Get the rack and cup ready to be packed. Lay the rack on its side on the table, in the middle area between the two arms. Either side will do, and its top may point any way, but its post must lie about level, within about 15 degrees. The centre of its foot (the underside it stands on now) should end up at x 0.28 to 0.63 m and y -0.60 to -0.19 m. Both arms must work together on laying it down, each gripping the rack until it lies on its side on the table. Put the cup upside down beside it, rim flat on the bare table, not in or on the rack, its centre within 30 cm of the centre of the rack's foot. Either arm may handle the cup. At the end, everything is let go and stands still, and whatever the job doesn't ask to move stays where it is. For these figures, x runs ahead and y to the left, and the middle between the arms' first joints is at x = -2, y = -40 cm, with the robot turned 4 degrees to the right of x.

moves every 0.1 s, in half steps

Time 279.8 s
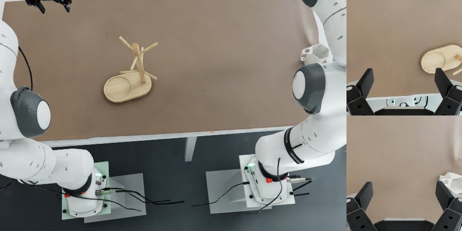C570 R599696448500599512600500498088e598653323 L391700422503600501600497501088e394653304

R484506495492502503500 L506508498494496498500
R469510490486506505500 L512514497488494495500
R441518486475510510500 L522526496481488491500
R417522488469514514500 L530534498475484488500
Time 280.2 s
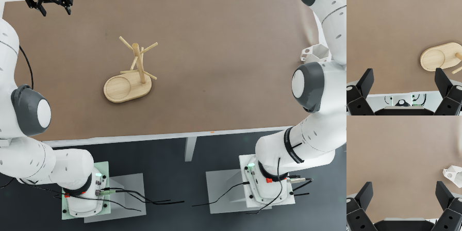C570 R595698444498600504600502496088e598653326 L392703420505600496600495504088e394653306

R416520496471514514500 L534530502475484486500
R412522500473514514500 L538530507475486486500
R408522498473514514500 L540530507475486486500
R404522491471514514500 L542530505475484486500
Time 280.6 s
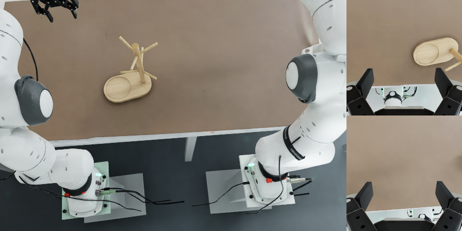C570 R583702442492599489599507489088e596656334 L396710420511598484599491511088e394655313

R401522489471514514495 L544534503475484486500
R399522489473514512495 L546536503475484486500
R398522491473514512495 L546536503475484486500
R399522489473512512500 L548538503475484486493
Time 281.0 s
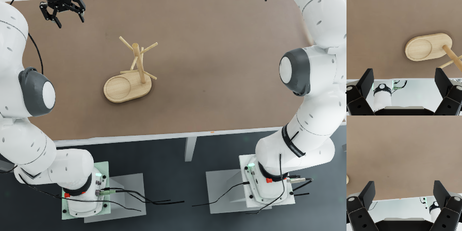C570 R569707439486596476598510482083e594660341 L401717419517595473597488520088e393658320

R401522487473512512500 L548540503475484486493
R401522487475512512500 L550542503475484486494
R401522487475512512495 L550542501473484488500
R401522487475512510495 L550542501473484488500
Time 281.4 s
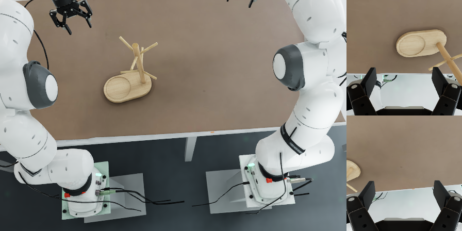C570 R555712436479591465596512476081e592664347 L407725419525590464595485528081e393661326

R401520485475512510495 L550542503473484488500
R399522485475512510500 L552544504475484488494
R399522483473512510500 L552544502475484486494
R401522483473512510500 L552544502473484486495
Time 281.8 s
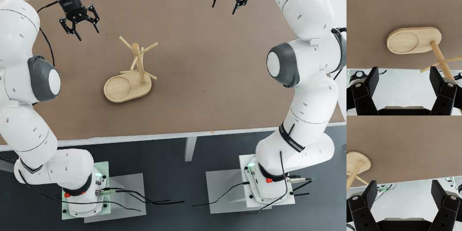C570 R541716433473585455594513469078e589668352 L413734419533583455592484537075e392664332

R401522483473512510495 L552542500473484488500
R401520483475512510495 L552542500473484488500
R401520483475512510495 L554542500473484488500
R401520481473512512500 L554540500473484488494
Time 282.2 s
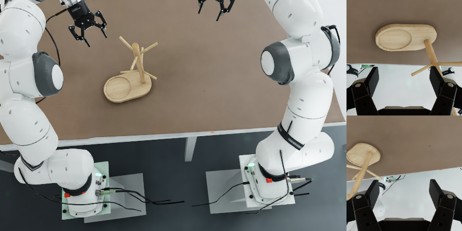C570 R527721430467578446592513463073e586672357 L419742418540575448588484546076e392668338

R401520483473512512500 L552540498473484488494
R401522483473512512500 L550540497473484488494
R399522485475512510495 L550538495473484488500
R397522485475514510495 L550536495473484488500
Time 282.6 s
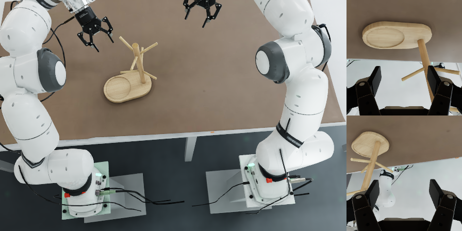C570 R514725426461568438589512457071e583676360 L425750417548566443583486554070e391672343

R397522485473514512495 L551534493473484486500
R397520483471514512500 L551532491473484486495
R399522481471516512500 L549532489471484486495
R399522479469516512500 L547530485471484488500
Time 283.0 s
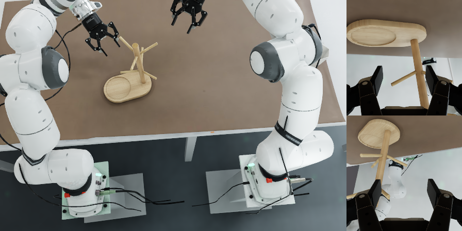C570 R500729422454557432586511450068e580681363 L432756417556556439579488561065e391677348

R399522475467516514500 L547528483471484486500
R406520471467516514500 L545526481471484486500
R416520472467516514500 L541520481471484486500
R441510482477512508500 L531508486479488491500
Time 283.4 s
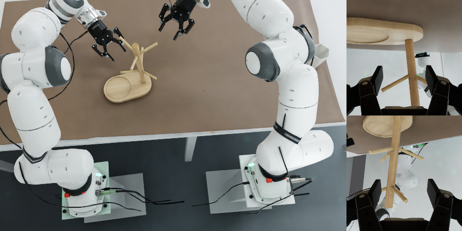C570 R487733418447544428582508444068e578685366 L437762415562546437574492567065e391681351

R451506483477512508495 L527504486479488491500
R457500483477512508495 L527498486481488491500
R457498483477512508495 L527496484481488491500
R461500483479512507500 L525498486481488491500
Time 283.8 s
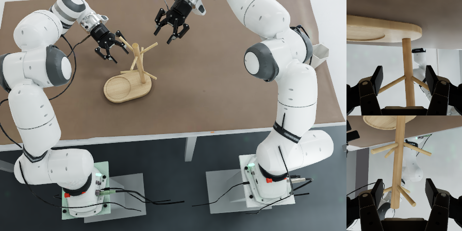C570 R482735416443535426580505440063e577686366 L440764413566539436571495570065e390682353

R465500486481510507500 L523498486483490491500
R471498490486510505500 L519496489484490493500
R473496490484510505500 L519494489486490493500
R475496490483510507500 L519492489484490493500
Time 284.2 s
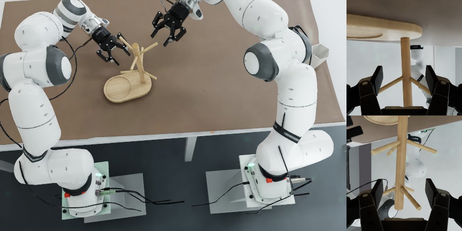C570 R479736414440529425579503438063e577686367 L442765412569535436569497573065e390683353

R475496488481510507500 L521492487485490491500
R477496488483510507500 L521494489485490491500
R482494493486508505500 L517492491488492493500
R488492497490508503500 L512492495490494495500
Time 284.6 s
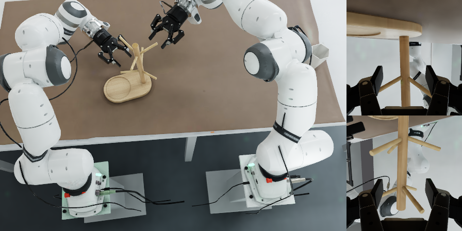C570 R477736412438524425577501437063e577686367 L443766411571531437567499574065e390683353

R490490501492506503500 L510490497492496495500
R490490503494506504500 L510488499492496495500
R490490501494506504500 L510488499494496496500
R490490501494506504500 L508492499494496496500
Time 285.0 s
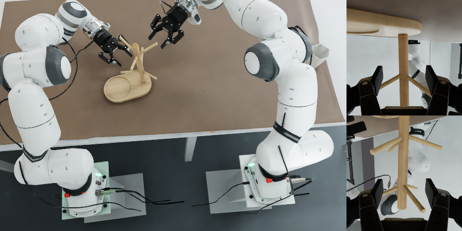C570 R476736412437523425577501436063e577686367 L444765411572529437566499575065e389684353

R494494502496504502500 L504494498
R496496500 L502498498
L500498498
hold
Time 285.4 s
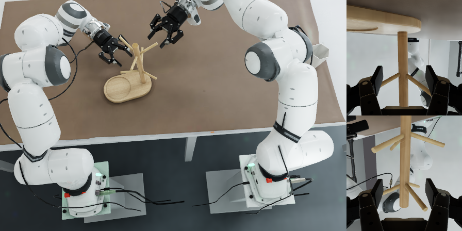C570 R475735412436521426576501435063e578686367 L444764410573527437565500576065e389684353

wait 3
R487502485 L515504487
R474504468 L532506474
R456510447 L551516457
R447514432 L562522446
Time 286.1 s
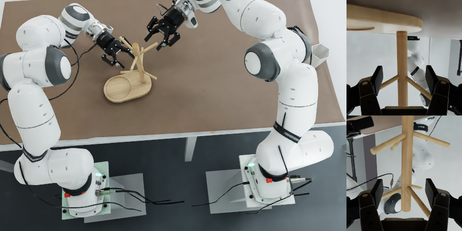C570 R471736409436520426576500434063e577686366 L449766407573524436565501576065e390683353

R451514430 L560522444506500504500
R456512435 L552518445508500505500
R468510444 L541512451508500505500
R477508454506500502500 L531510458510498503500
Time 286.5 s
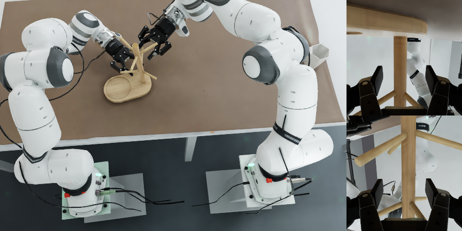C570 R463739400436520426576497435063e574683363 L457769400573524436566503575065e393680351

R488506469506500502500 L518506471510498503500
R492506475508500503500 L516508475510498501500
R492504477508500505500 L513508479510500501500
R490504477508500505500 L515508481510500501500
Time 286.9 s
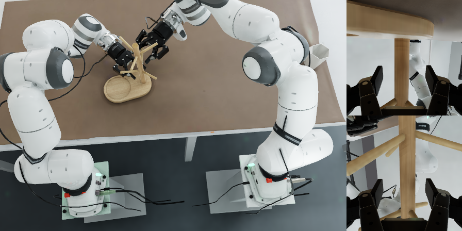C570 R461740397436520426575497434063e574682362 L460770397573524436565503576065e394679349

R490502477508500505500 L515508481510500501500
R491502479508500505500 L513506485510500501500
R493502481508498505500 L513506485510500501500
R493502481508498505500 L511508485510500501500
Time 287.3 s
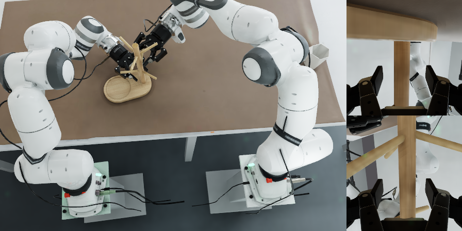C570 R459740394436519426575497434063e573681361 L462771395573524436565503576065e395678349

R491504483508498505500 L511508485510500501500
R493502485510500505500 L509506487510500501500
R497500490510500505500 L507504490510500501500
R501498492508500505500 L502502494512500503500
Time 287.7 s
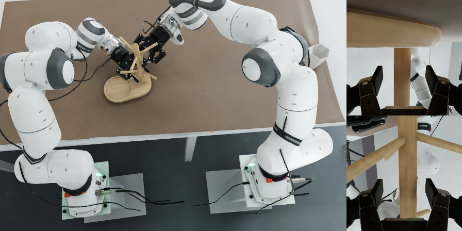C570 R458741393436520426575497434063e573681361 L463771394573524436565503576065e395678349

R502496494508498503500 L502500496512500503500
R502498494508498503460 L500500496510500501460
R502498494508498503460 L500500494510500501460
R504498496508498503460 L500500494508502501460
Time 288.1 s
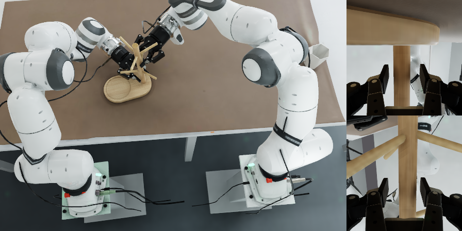C570 R458741393436520426575498434048e573680360 L463771394573525437565502576048e395677348

R504500496506500502460 L500500496506500502460
R504502498504500500467 L498500498504500502468
R502504500502500500476 L498502500502500500476
R500504502500500498476 L498502500500500500476
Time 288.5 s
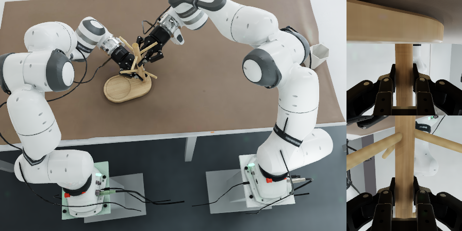C570 R458740392436521426576501434025e573679359 L463771393573528438565500576025e396675346

R500504504500500500476 L498502500500500500476
R500504504
R500504504
R500504504
R500504504
R500504502
R500504502
R500504502
R500504502
R500504502
R500504502
R500504502
R500504502
R500504502
R500504502
R504480500506498502490 L500480506506500502490
R508456497514498507490 L501456512514498507490
R519438493529496514490 L502438522527496514490
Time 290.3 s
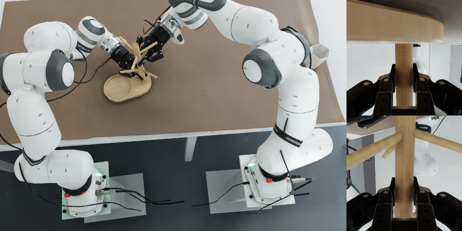C570 R458740392436522427576504435025e573678358 L463771395573531439564498577025e396674345

R527422488541494519490 L504420530539494521490
R535428482549492521490 L506422530547494523490
R540446477553492520490 L508434527548494527490
R542470475553494520490 L508454525546494529490
